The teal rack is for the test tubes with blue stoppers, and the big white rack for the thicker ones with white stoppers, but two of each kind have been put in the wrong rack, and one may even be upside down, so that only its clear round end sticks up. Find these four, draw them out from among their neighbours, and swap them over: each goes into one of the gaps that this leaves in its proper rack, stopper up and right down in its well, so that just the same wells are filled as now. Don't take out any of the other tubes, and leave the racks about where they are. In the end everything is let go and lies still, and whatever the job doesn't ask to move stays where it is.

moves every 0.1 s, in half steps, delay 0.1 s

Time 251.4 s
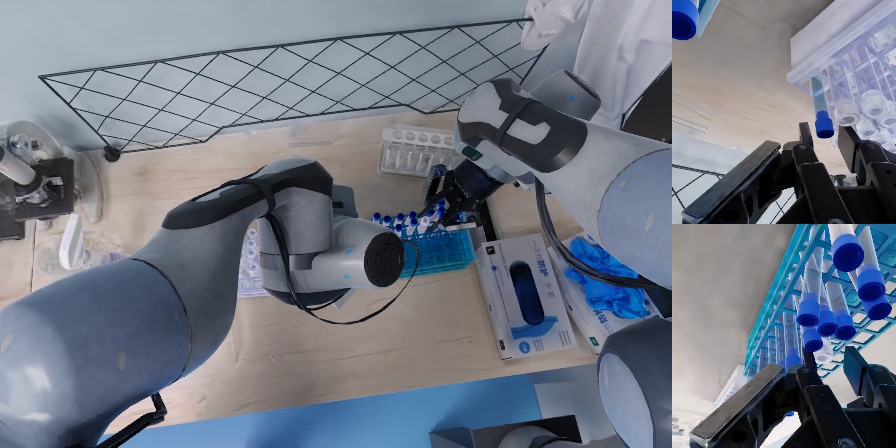C570 R544723328451582471551500414029e577592255 L479722325457582538433500426027e442592236

R498496506498500499471 L500500500500500500474
R498496506498500499472 L500500500500500500474
R499496504498500499486 L500500500500500500489
R499496502498500499486 L500500500500500500489
R499496502498500499486 L500500500500500500489
R499496502
R499496502
R499496502
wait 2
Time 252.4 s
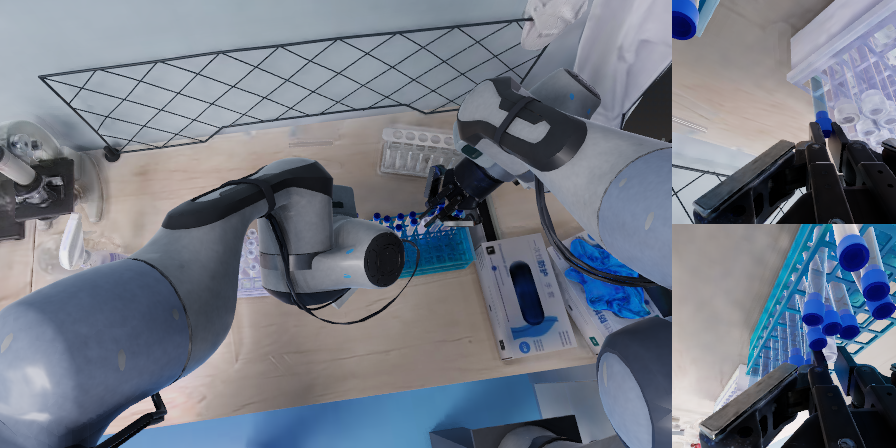C570 R544722329451582471551501414015e577592255 L479722325457582538433500426011e442592236

hold
hold
hold
hold
hold
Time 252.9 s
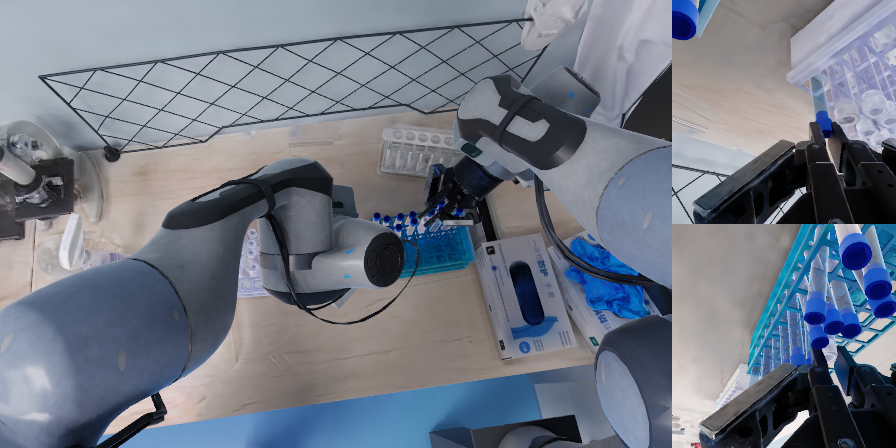C570 R543722329451582471551500414015e577593255 L479722325457582538433500426011e442592236

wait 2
L500492500
L500482500
L501470498
L499456498
R503492495 L498446493
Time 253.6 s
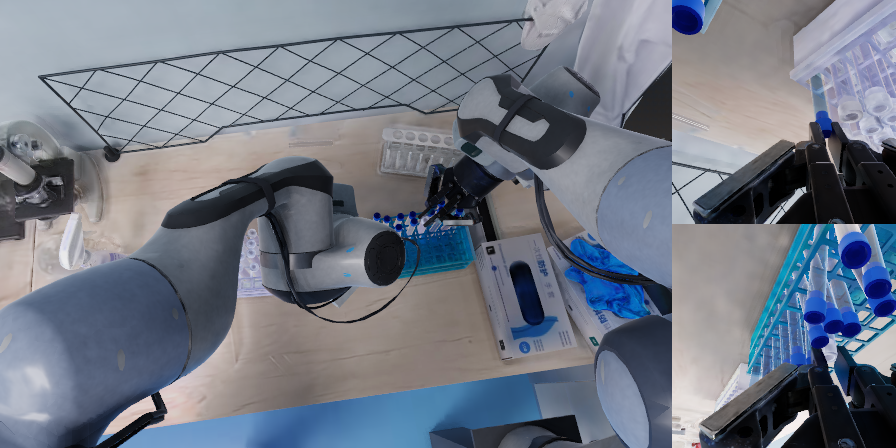C570 R543722329451582471551500414015e577593255 L480722326458582539433501426011e443592235

R504484491 L496438493
R503470488 L492434492
R503456488 L492434492
R501442490 L492436490
R501434490 L490438489
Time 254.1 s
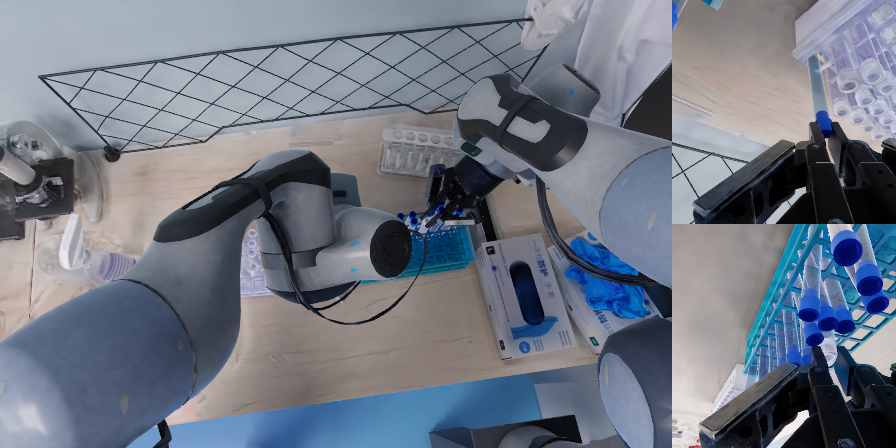C570 R544721329452582470551498414015e577592255 L480715326457582538434501425011e445590230

R500432492 L490430489
R501434490 L490424489
R502436492 L490410489
R502438492 L488398491
R502426494 L484392490
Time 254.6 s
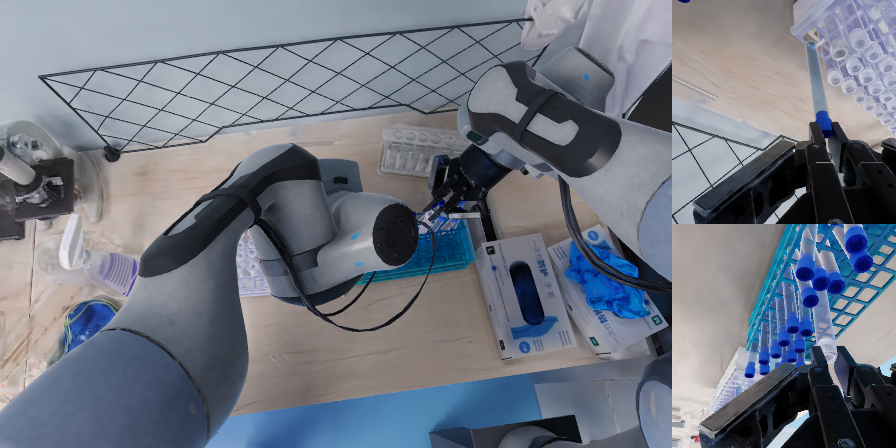C570 R544711328452582470551498414015e582589249 L481703326458583537434500425011e450587218

R501414496 L478388488
R501400498 L456398472500506500490
R498392499 L435410454499508498490
R484394498 L406422432497512497490
R470400496 L388430415497514495490
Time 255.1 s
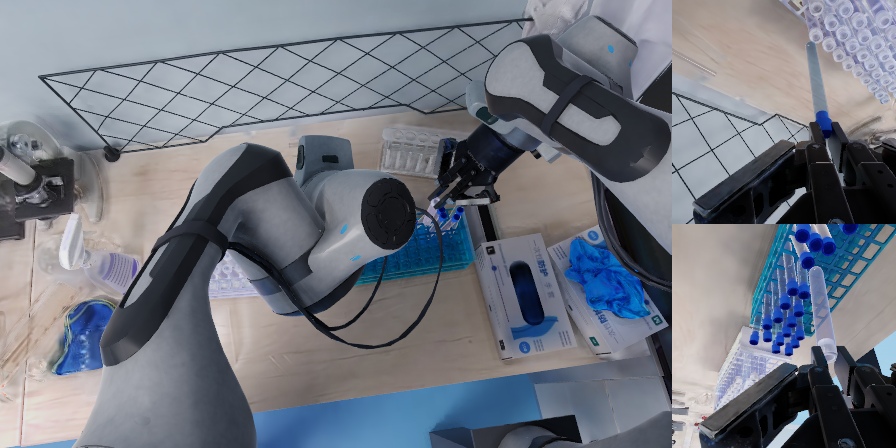C570 R544697329452582470551498414015e586587244 L476686324459584536433498426011e456586200

R428430490 L376434404500514494490
R392458484 L375434399500514494490
R359482480 L378436398500516492490
R337494482 L384438397501516490490
R329500488505500505490 L387440396499516489490
